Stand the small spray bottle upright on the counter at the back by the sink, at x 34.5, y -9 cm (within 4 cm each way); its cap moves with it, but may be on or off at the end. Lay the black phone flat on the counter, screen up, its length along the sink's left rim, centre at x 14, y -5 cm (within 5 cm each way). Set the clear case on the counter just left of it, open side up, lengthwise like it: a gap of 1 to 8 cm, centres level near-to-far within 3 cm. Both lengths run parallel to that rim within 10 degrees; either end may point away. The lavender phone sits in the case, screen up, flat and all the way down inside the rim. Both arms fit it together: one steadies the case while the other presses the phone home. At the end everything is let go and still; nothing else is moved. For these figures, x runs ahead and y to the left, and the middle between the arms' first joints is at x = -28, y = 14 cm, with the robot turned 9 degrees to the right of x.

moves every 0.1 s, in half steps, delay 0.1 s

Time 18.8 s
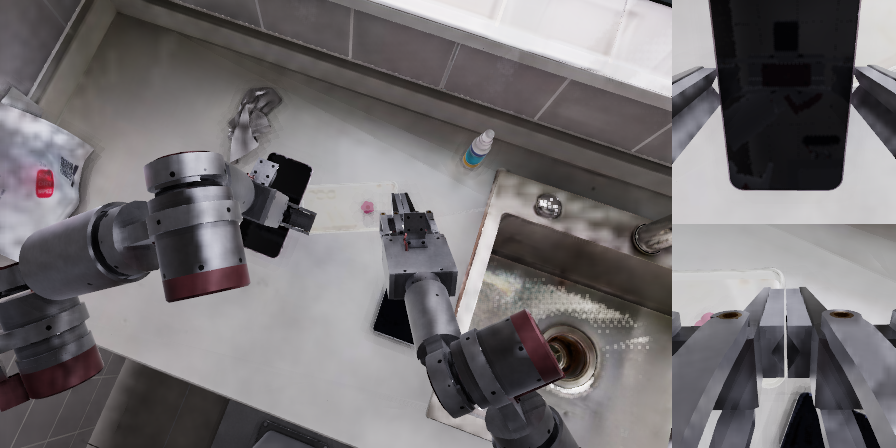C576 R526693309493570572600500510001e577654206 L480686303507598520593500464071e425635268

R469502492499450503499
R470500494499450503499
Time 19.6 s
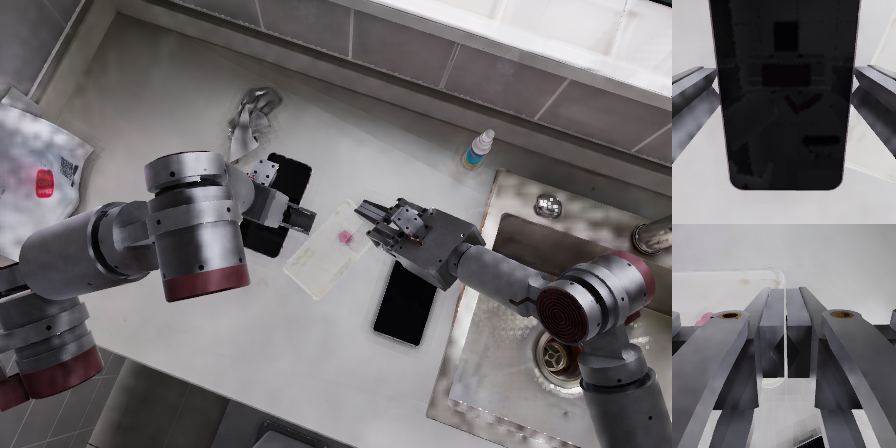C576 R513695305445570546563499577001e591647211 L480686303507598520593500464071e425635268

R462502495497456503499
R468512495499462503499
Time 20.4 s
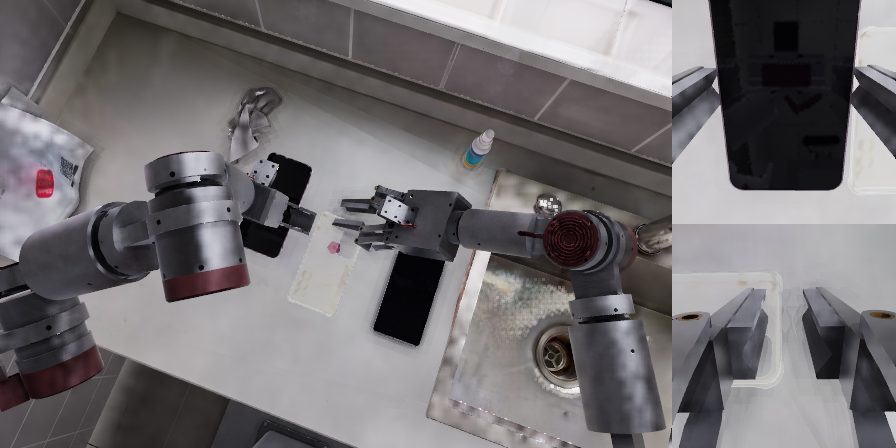C576 R505698304433569526536500593022e581639220 L480686303507598520593500464071e425635268

hold
hold
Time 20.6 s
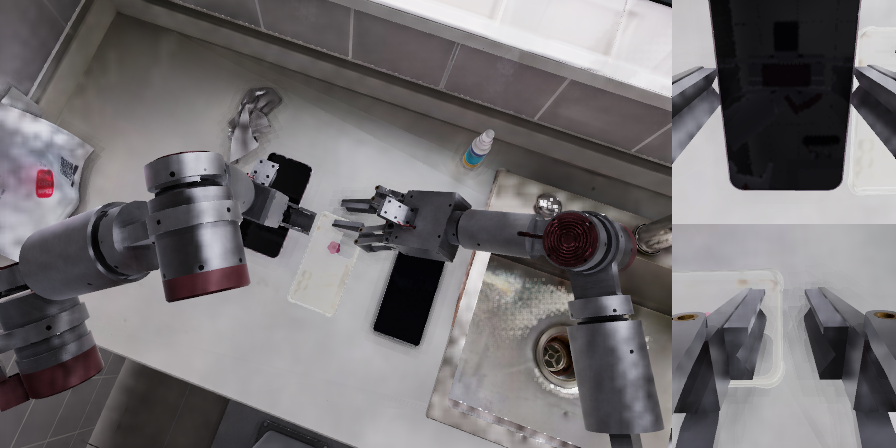C576 R505698304433570526536500593023e581639220 L480686303507598520593500464071e425635268

hold
hold
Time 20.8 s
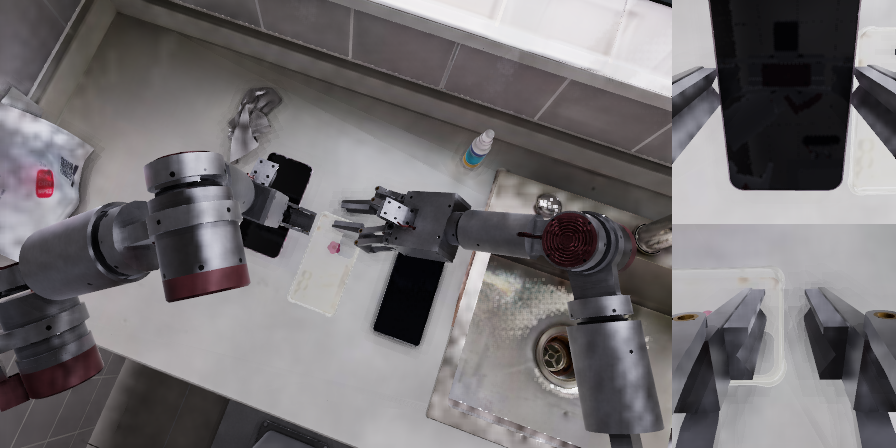C576 R505698304433570526536500593023e581639220 L480686303507598520593500464071e425635268

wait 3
R501476497
R505454496
R532462484 L530506489
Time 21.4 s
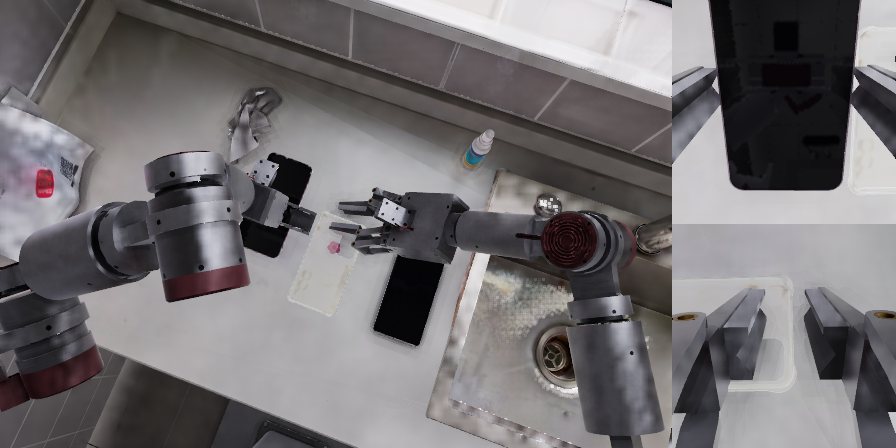C576 R504696303432569525535501594023e582639219 L480686303507598520593500464071e425635268

R558476472503502501500 L563512479e516460515
R572490465501506502500 L585514475
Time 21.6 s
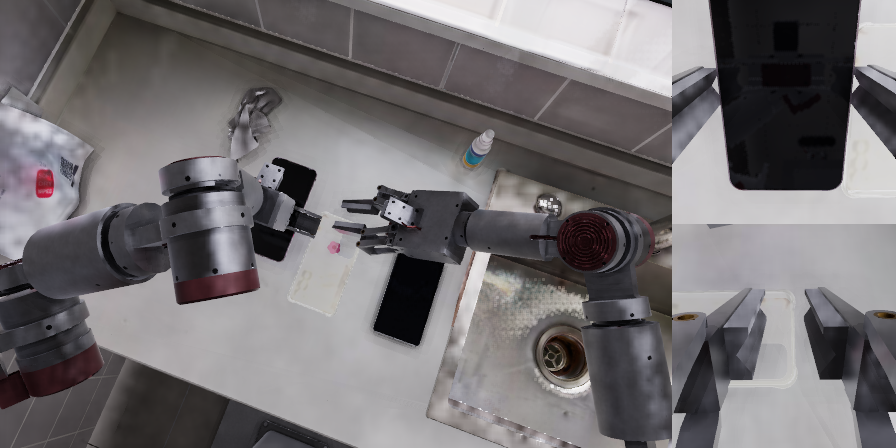C576 R507691301432569525535500594023e586640218 L484688301507598519594500465071e426633268

R577498461 L591514475
R568500465500504500500e538528458 L571516474
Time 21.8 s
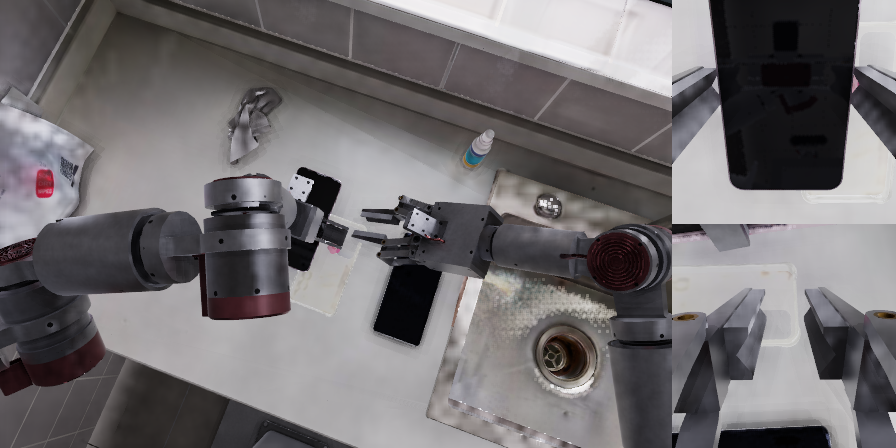C576 R515690297432569527537500593023e592643214 L493691298507598518593500464071e429626270

R557500471e527524463 L552516474
R530504483 L523516481
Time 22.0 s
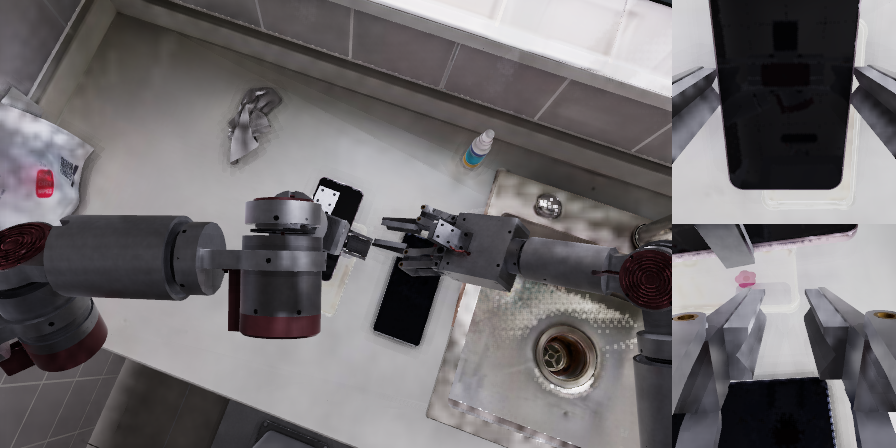C576 R521689294432568528538500593023e597646210 L500693295507598519593500464071e432619270

R509502497 L500512489
L496514489
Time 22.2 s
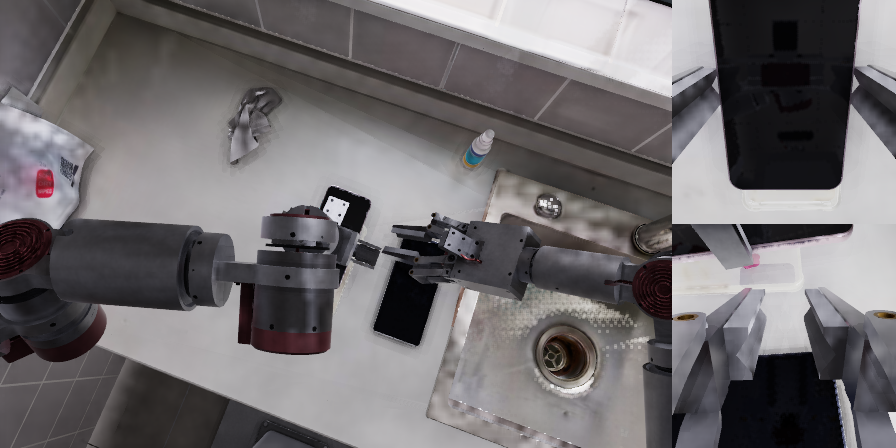C576 R524690292433569527538501592023e598647208 L502694293507598519593500464071e433617270

L493516488e491498512
L495508493e494492513
